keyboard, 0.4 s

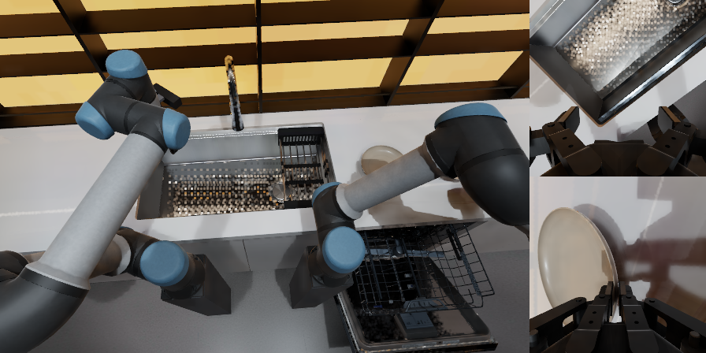R 794 974 530, -19 81 56, 29 59 -75, 6. L -310 711 510, -2 100 -1, 81 1 -59, 85. Camera 1027, 0 87 48, 100 0 0

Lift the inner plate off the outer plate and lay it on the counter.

R> d7 f3 x6
